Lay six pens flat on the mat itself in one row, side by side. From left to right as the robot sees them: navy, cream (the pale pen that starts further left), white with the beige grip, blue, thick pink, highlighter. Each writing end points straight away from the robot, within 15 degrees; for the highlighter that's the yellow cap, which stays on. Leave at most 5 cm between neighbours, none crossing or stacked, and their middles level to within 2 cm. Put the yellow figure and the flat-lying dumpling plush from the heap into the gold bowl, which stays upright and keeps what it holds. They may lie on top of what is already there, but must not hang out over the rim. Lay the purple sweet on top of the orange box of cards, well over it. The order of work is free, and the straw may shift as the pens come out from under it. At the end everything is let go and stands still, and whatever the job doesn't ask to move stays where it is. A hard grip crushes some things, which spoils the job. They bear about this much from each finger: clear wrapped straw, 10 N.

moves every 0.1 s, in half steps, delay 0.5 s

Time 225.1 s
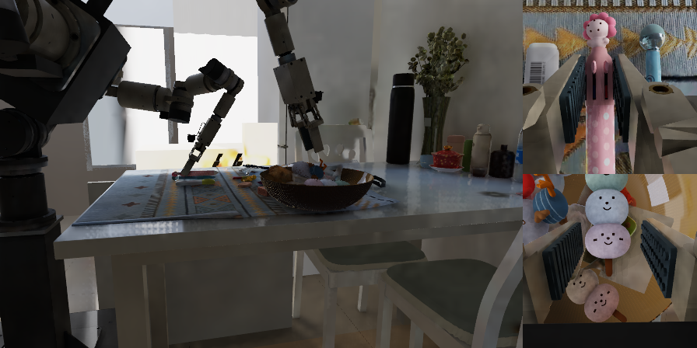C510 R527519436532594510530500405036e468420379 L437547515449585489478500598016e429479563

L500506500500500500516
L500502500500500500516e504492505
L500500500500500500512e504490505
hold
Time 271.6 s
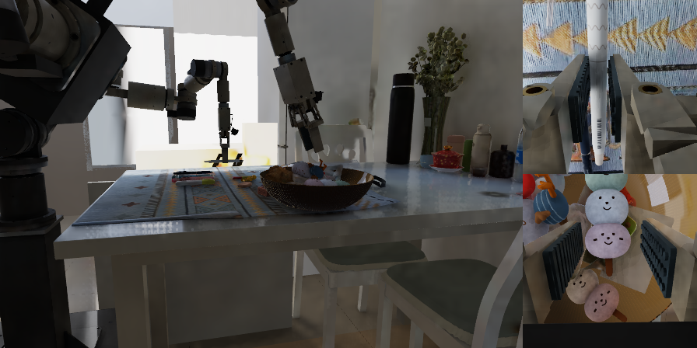C510 R527518436532594510530500405036e468420379 L461542552501600500518499402011e424477601

L461504493498498501490e495506507
L479502497e497504505
L492500499e498502501
hold
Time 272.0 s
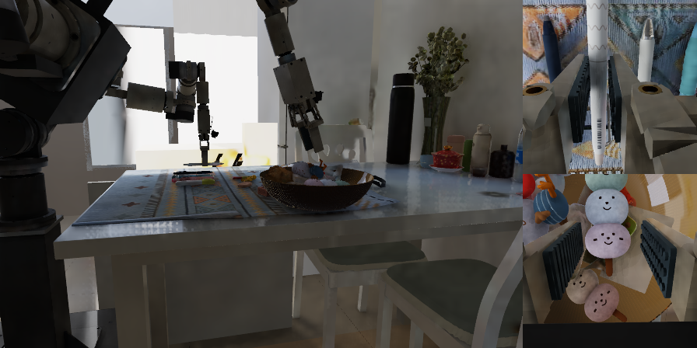C510 R527518436532594510530500405036e468420379 L445543546500600500521500402011e422480602

hold
hold
hold
L500512500
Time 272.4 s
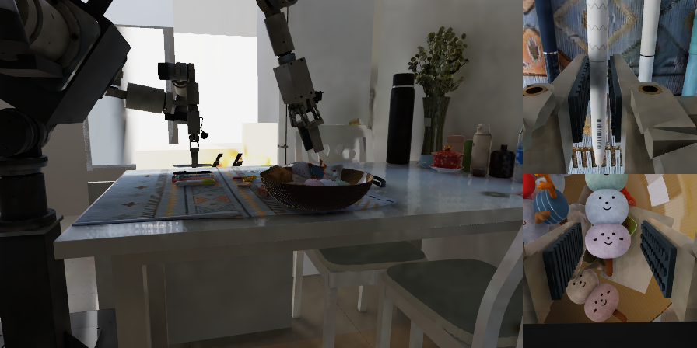C510 R527518436532594510530500405036e468420379 L440544545500600499522500402011e421481603

L500524500
L498528501
L500518500
L500510500
L500512500
L500512500
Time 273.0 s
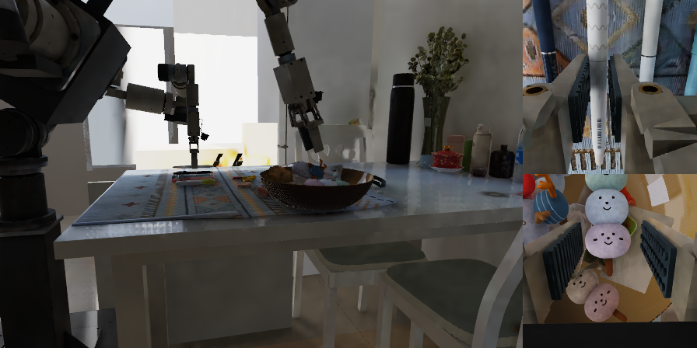C510 R527518436532594510530500405036e468420379 L440546545500600499522499402011e421482603

L500512500
L500508500500500500514e496516495
L498502501500500500513e496512495
L499500498500502500510
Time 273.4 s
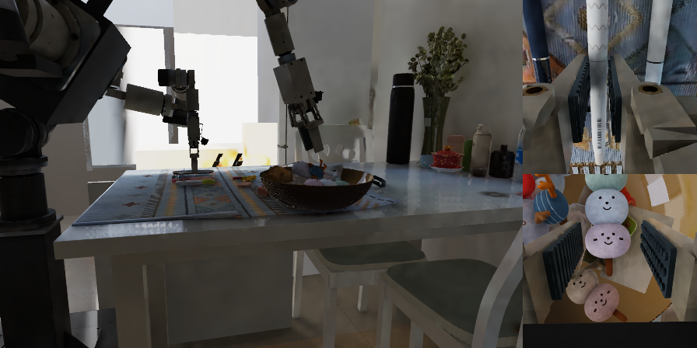C510 R527518436532594510530500405036e468420379 L440550545500600499522499402011e420485604

hold
hold
hold
hold
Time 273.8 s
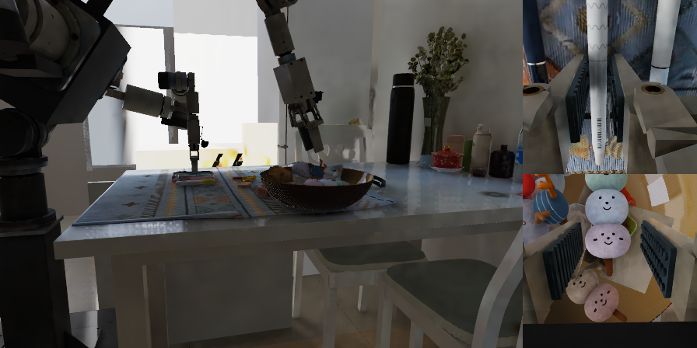C510 R527518436532594510530500405036e468420379 L440551545500600499522500402021e419486603

L500488500
L500476500
L500478500
L506480501
L508476501
L508474501
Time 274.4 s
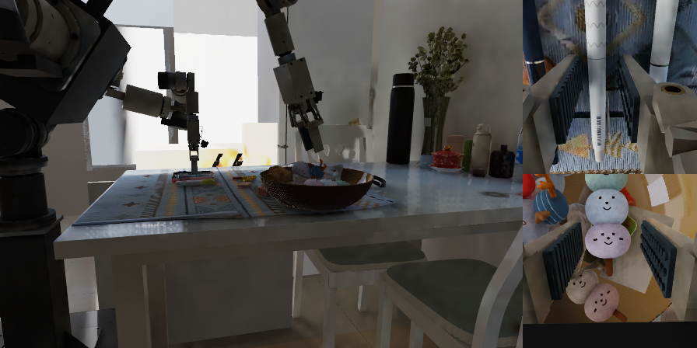C510 R527518436532594510530500405036e468420379 L440550545499600500521500402022e420486603

L508474501
L510474502
L510474502e505494493
L506484501e503500495
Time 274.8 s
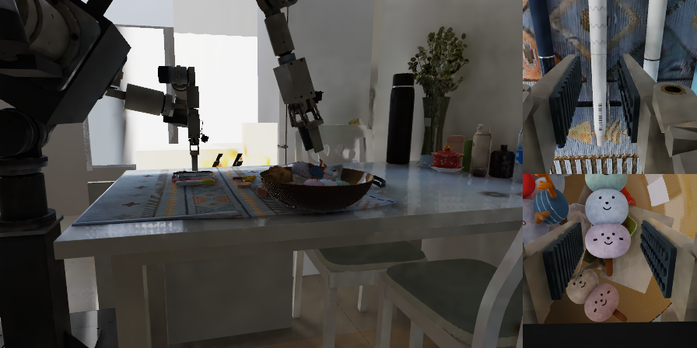C510 R527518436532594510530500405036e468420379 L440545545500600500521500402022e421483603

L500484497500500500540
L500476500500500500540
L502472499500500500540
L502472499500500500522
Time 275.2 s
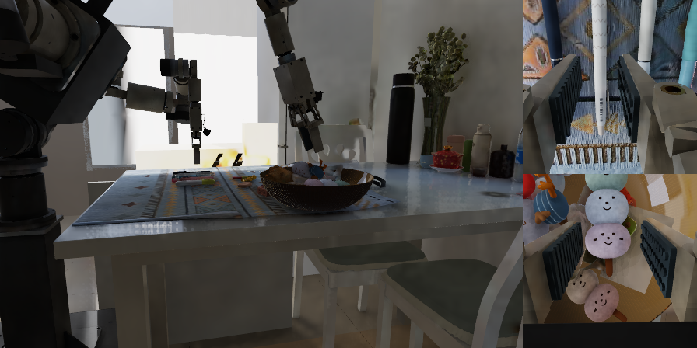C510 R527518436532594510530500405036e468420379 L442539546500600500521500402022e422480602

L500474500499498498509
L500476500
L500486500
hold
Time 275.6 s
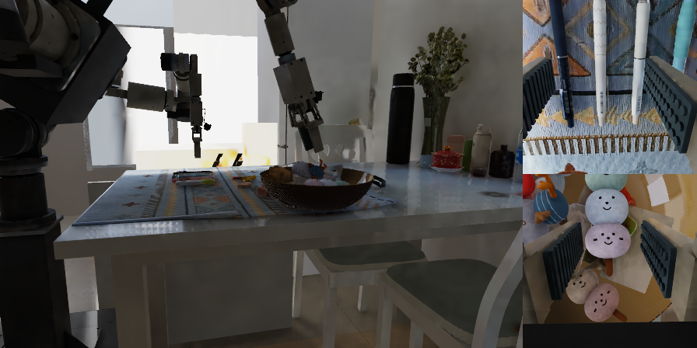C510 R527518436532594510530500405036e468420379 L442535546499600500521500402066e423477602

hold
hold
R500490500
R500480500
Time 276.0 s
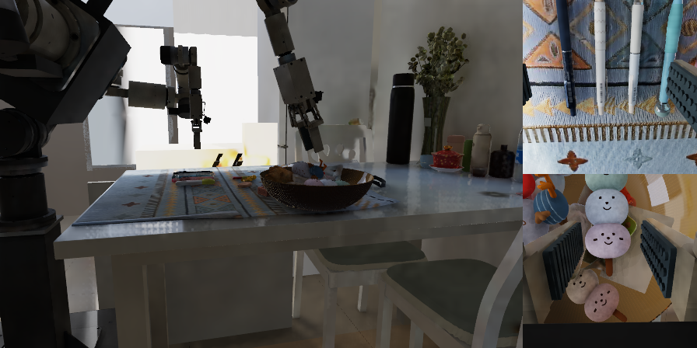C510 R527518436532594510530500405036e468420379 L443530546500600499522499402075e424475601

R501488502
hold
hold
hold
R498502507502498499500e500498500
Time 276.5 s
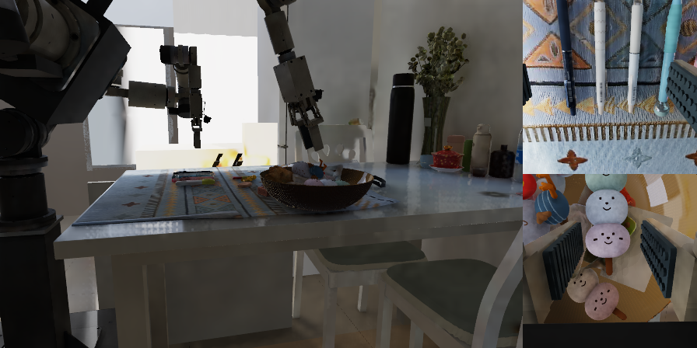C510 R527517436532594510530500404036e468419379 L443530546500600499522499402075e424474601

R489506527506492501500e501502504
R479510556510486502500e502506512
R469514582513480503500e504512520
R457516602518474503500e505516525
R450514619523472502500e503518529
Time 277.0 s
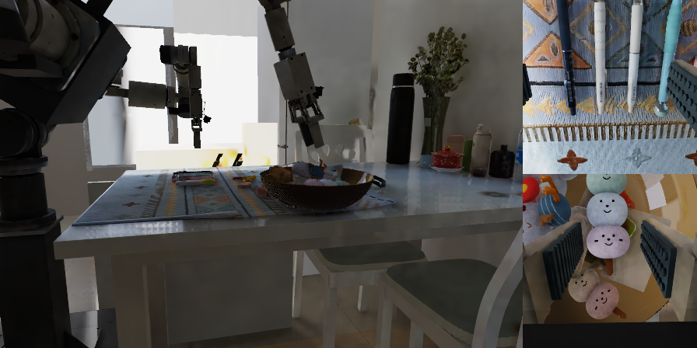C510 R527516437533594511530501405036e468419379 L442530546500600499522499402075e424474601

R443512629524472501500e502522534
R437506637527470498500e502524537
R435500641529472497500e500526541
R437496637530476496500e500530544
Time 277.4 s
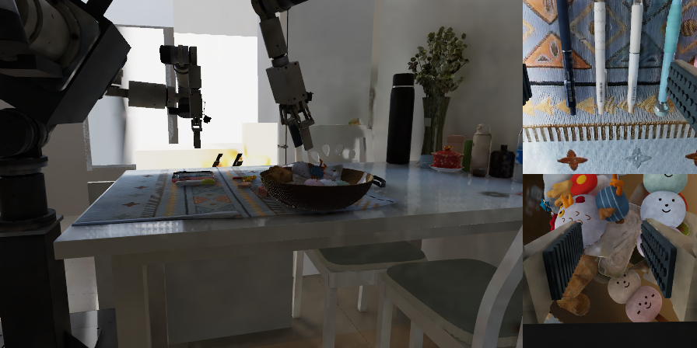C510 R522518452529593524542510410036e468421382 L442530546500600499522499402075e424474601

R440492629529480492500e497530544
R446492620528486490500e494532546
R454492608524490488500e491532546
R464498589518496488500e488532546
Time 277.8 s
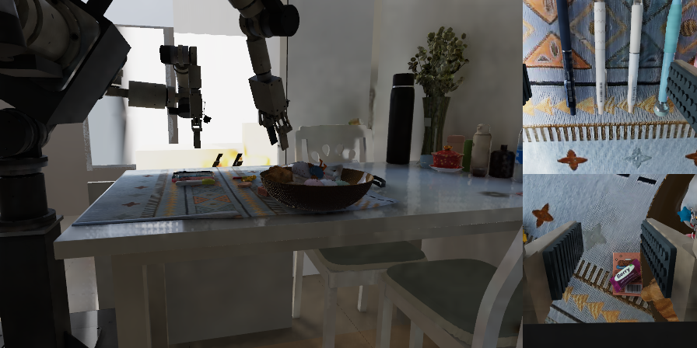C510 R507520486520584551563529428036e469426391 L442530546500600499522499402075e424474601

R472506572514500486500e487532544
R478516555509504485500e484530544
R482526538501506486500e485530541
R484538518493508485500e485532535
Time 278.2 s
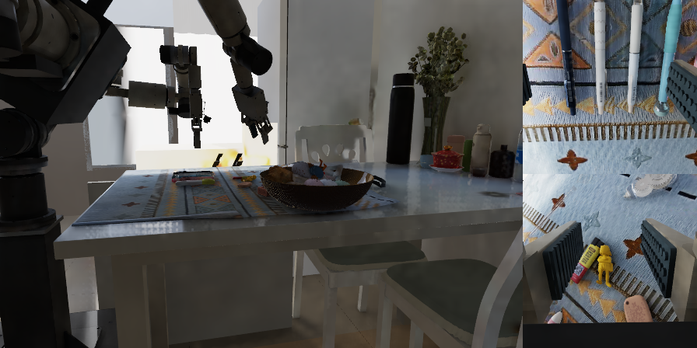C510 R496517513520568570574537444036e468433401 L442530546500600499522499402075e424474601

R483546504489510486500e482528535
R481550492485508489500e481524534
R479552481481508490500e482522528
R478552474478506492500e483520527
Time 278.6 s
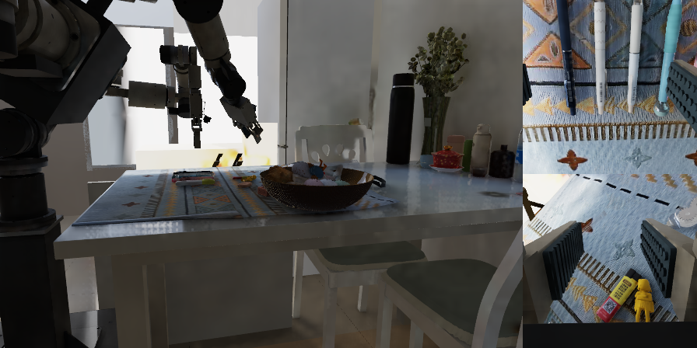C510 R492520526530560574577531444036e464440410 L442530546500600499522499402075e424474601

R477550472479504494500e482516522
R480542472481504495500e485514520
R480534475483502496500e489510515
R484524480487500497500e492508509
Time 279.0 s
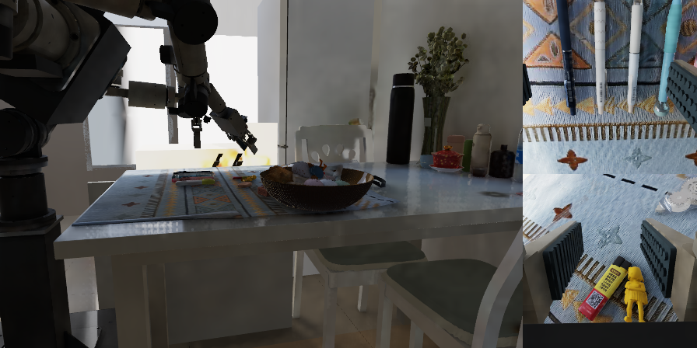C510 R489530524542565564574516435036e460445417 L442530546500600499522499402075e424474601

R490514488493500501500e497504505
R496504498e497502503
hold
hold
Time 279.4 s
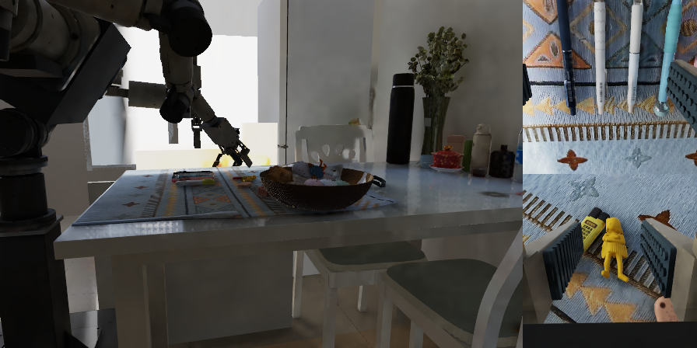C510 R485539518546571553573504432036e458448421 L442530546500600499522499402075e424474601

hold
hold
R507510505
R512518511
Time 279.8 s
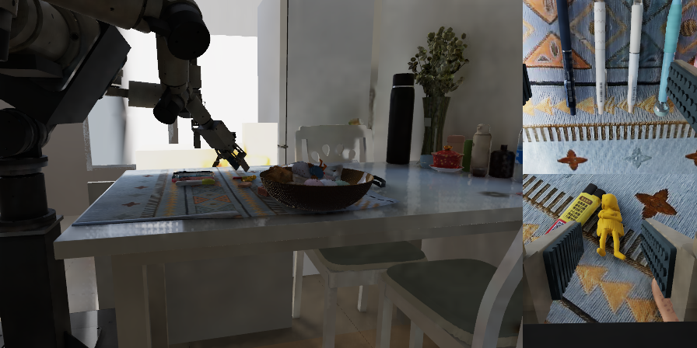C510 R483542516546573550573501431036e456450423 L442530546500600499522499402075e424474601

R513520513
R513520513e507540499
R512520511500498500500e507544496
R508518509
R506512508
R505510506
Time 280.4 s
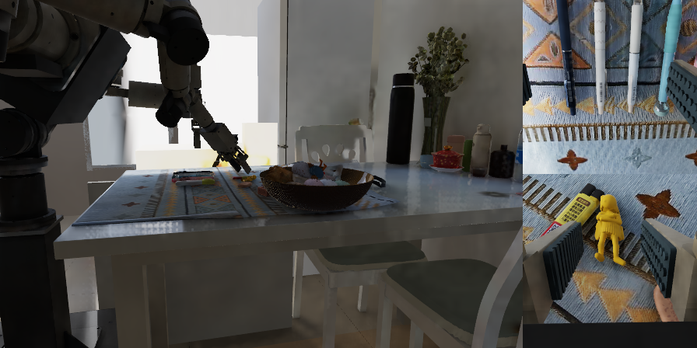C510 R486545518546573550573501431036e456453423 L442530546500600499522499402075e424474601

R505510506
R506510508e502530499
R504506505500500500493e505524496
R500504500500500500493
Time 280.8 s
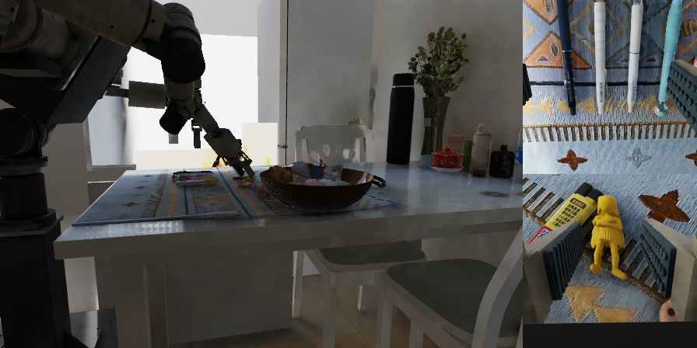C510 R488548521546573551573501432036e457460424 L442530546500600499522499402075e424474601

R502500499500500500486
R500500500500500500486
R500500500500500500486
R500500500500500500487
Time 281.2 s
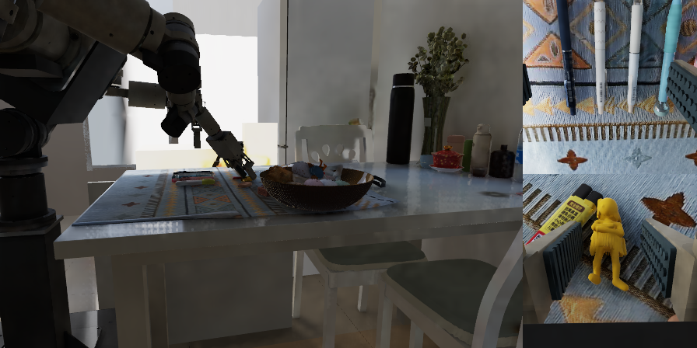C510 R489550522546573551573501432034e456463424 L442530546500600499522499402075e424474601

R500500500500500500493
R500500500500500500493
R500490500500500500493
R500480500
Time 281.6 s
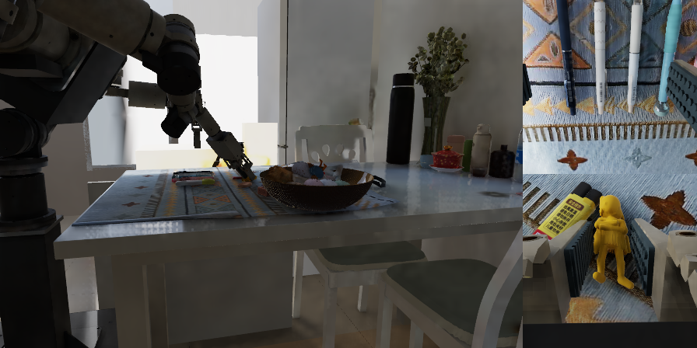C510 R489550522546573551574501432023e457464424 L442530546500600499522499402075e424474601

R500476500
R500474500502500499490
R500472500e511496488
R502472499503500497490e513498487
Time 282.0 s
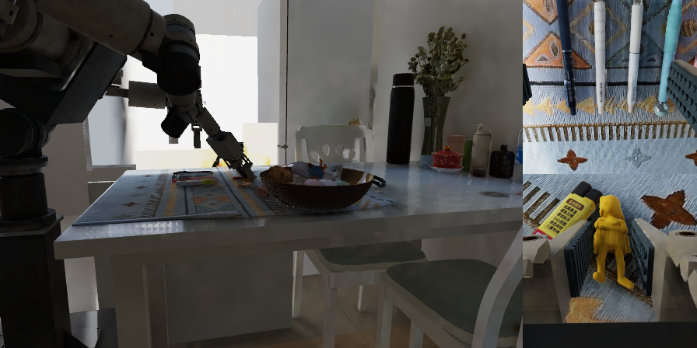C510 R489549522546573551574501432023e457463424 L442530546500600499522499402075e424474601

R500474500
R500474500
R500472500502500499490
R500478500
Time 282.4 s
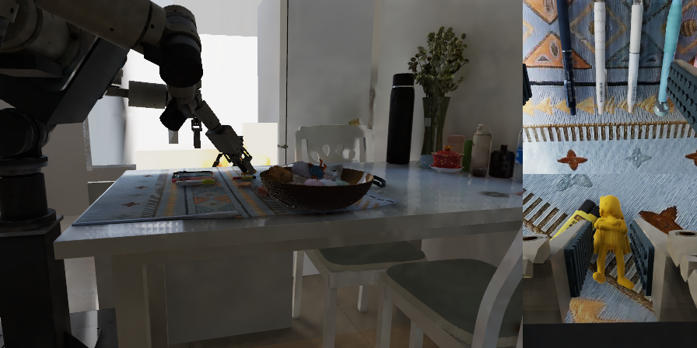C510 R489543522547572551574500432023e458459423 L442530546500600499522499402075e424474601

R501480502e506500492
R501474502e508496491
R500474500
R500474500
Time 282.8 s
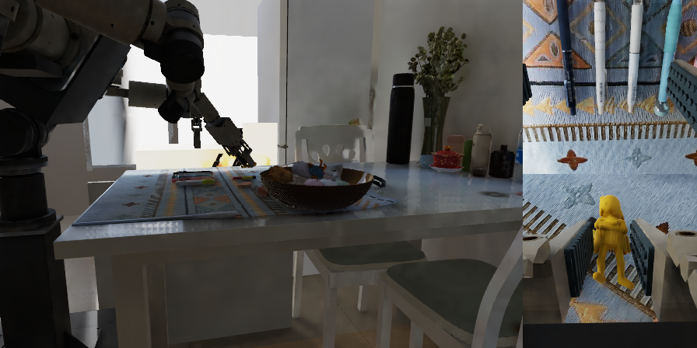C510 R489537522547571552574501432023e459457421 L442530546500600499522499402075e424474601

R500472500
R500472500
R500474500
R500482500
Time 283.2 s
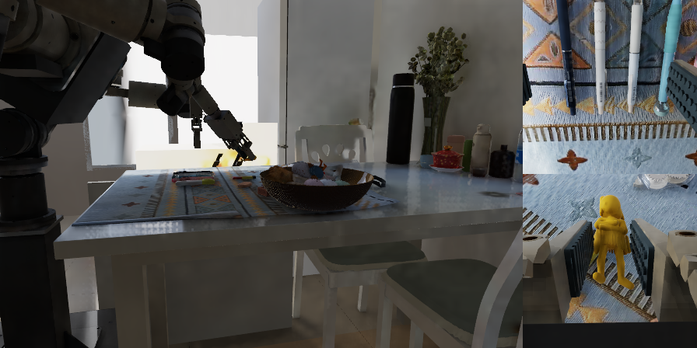C510 R489532522547571552574501432023e460455420 L442530546500600499522499402075e424474601

R500482500
R500476500
R500472500e494468499
R500472500e492464499
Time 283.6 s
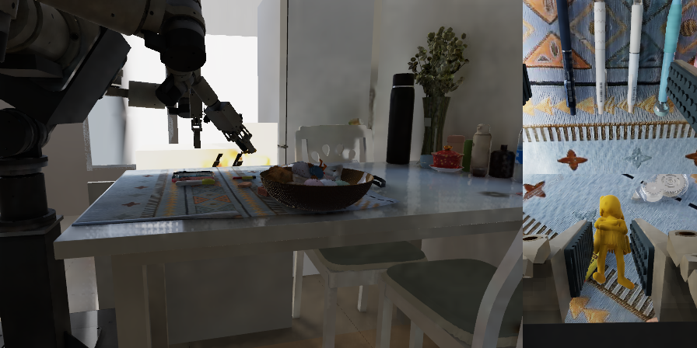C510 R489526522547571552574501432023e460451419 L442530546500600499522499402075e424474601

R503472500
R501472502
R500472500
R500482500
